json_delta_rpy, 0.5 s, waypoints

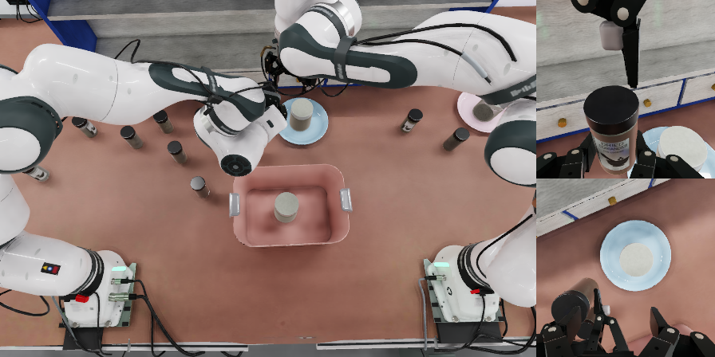R 476 -37 259, 0 0 -100, -37 -93 0, 76. L 489 19 179, 83 -23 -50, -28 -96 -2, 43. Camera -88 27 1045, 35 0 -94, -1 -100 -1

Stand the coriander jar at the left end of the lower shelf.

{"right": {"position": {"x": 6.0, "y": -9.9, "z": -24.1}, "rotation": {"roll": -0.2, "pitch": 0.2, "yaw": 10.1}, "grip": 1.00}, "left": {"position": {"x": 16.6, "y": 93.1, "z": 4.7}, "rotation": {"roll": -1.2, "pitch": 0.3, "yaw": 3.9}, "grip": 0.03}}
